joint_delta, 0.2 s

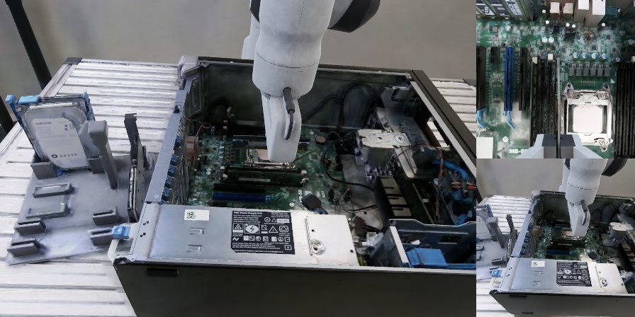R joints 16 3 12 -164 -3 165 133, 308 172 108, -1 -1 -100, -83 -56 1, 3. Camera 697 333 458, -62 -36 -70, -55 83 6

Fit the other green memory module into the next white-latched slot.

R503547483523456530543497
